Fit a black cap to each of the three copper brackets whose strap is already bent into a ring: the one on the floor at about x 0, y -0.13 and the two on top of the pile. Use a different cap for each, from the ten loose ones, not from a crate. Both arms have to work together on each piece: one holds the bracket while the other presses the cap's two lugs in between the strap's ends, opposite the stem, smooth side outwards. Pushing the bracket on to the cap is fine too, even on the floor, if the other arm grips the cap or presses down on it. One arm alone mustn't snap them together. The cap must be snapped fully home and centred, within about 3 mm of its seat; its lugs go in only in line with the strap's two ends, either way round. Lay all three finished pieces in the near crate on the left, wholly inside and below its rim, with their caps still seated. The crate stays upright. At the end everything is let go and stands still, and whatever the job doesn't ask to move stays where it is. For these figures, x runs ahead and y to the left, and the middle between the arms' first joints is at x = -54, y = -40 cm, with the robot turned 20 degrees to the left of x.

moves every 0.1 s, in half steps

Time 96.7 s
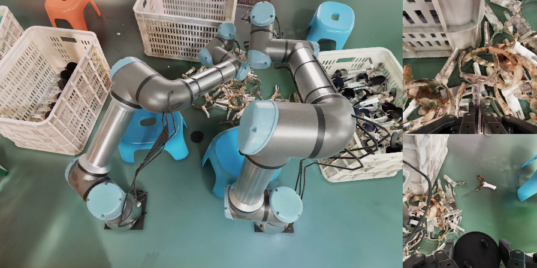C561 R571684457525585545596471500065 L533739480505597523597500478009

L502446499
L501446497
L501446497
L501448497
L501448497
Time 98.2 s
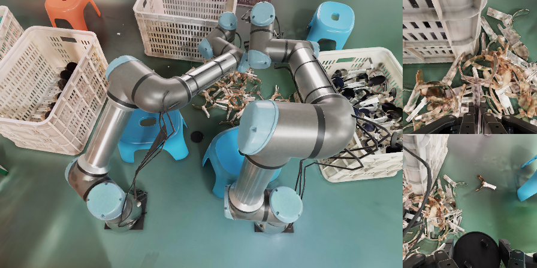C561 R571684457525585545596471500065 L533727480505597523597500478009

hold
L500504500
L500504500
L500504500
L500504500
L500504500
L500504500
hold
L494500501499498498492
L479494501495492492492
L456480502489482483492
L427462501481470474492
L399438497475460464492
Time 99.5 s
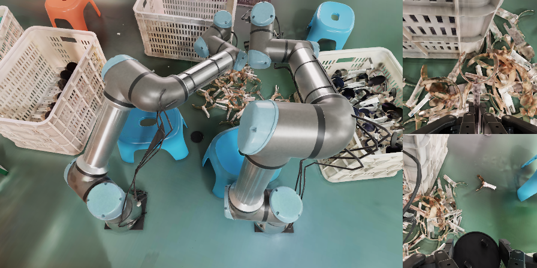C561 R571684457525585545596471500065 L528727479509598519598494484009

L373418493467448455492
L348396484460440445492
L331374476455432439492
L318352466449426430492
L310330456446422425492
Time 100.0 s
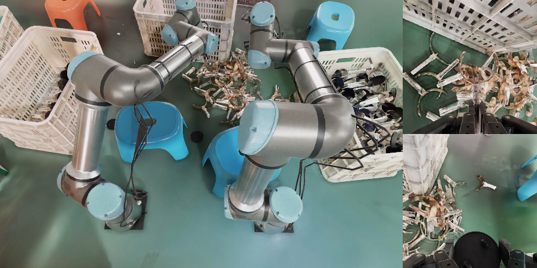C561 R571684457525585545596471500065 L506712477533594505592466519009

L352362463458438441492
L349346455457438439492
L345332449455438436492
L330308436451434429492
L366342447462448443492
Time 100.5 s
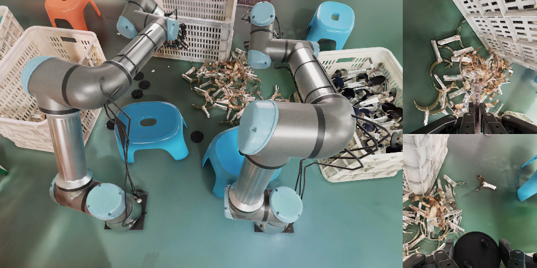C561 R571684457525585545596471500065 L482688470563578500564449558009

L361332441462448439492
L360326435462450439492
L351314428460450433492
L350308422460452433492
L357316422464458435492
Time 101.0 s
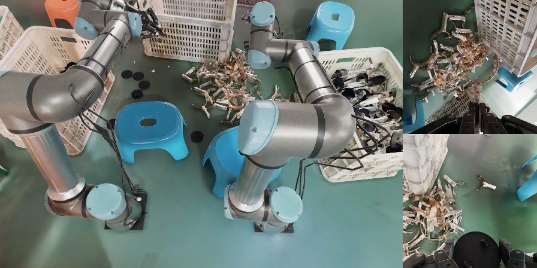C561 R571684457525585545596471500065 L461663460584554506528448581009

L373336426469464444492
L396362436476472454492
L423398452483480466492
L449432468489488479492
L471460480494492487492
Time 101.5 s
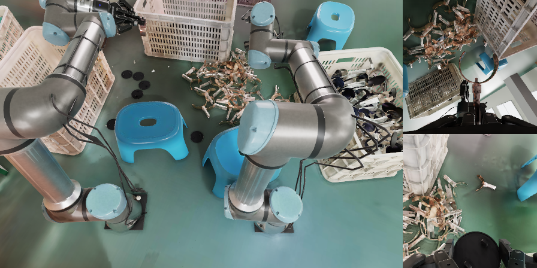C561 R571684457525585545596471500065 L447644452593535513505455589009

L484476489497496492492
L491486494
L495490496
L496492498
L498494497
